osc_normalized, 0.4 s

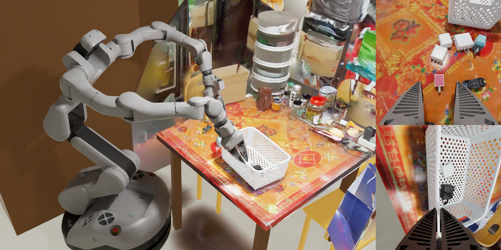R 780 -68 134, 46 17 -87, 58 69 44, 8. L 537 370 67, 37 -20 -91, -47 -88 0, 78. Camera 987 -1404 1236, -28 78 -56, 94 34 0

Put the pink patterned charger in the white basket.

[0.000, 0.000, 0.000, 0.000, 0.000, 0.000, 1.00, 0.031, -0.029, -0.098, -0.003, -0.005, 0.134, -0.32]
